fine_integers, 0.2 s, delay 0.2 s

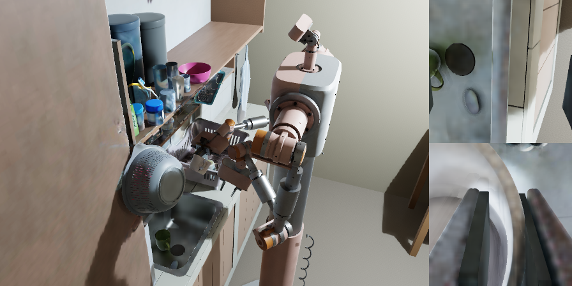R 389 147 513, 18 98 -6, 98 -18 -3, 9. L 250 120 358, 32 -10 -94, -95 1 -33, 46. Camera -158 1287 1452, 31 -77 -56, -93 -37 0
38925,14675,51337,-14016,-11373,-12853,920,25016,12026,35784,-20577,21019,-4467,4558

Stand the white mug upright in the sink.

38721,9689,41823,-14357,-15144,-14667,0,28196,9756,44959,-17134,22265,-4969,4417
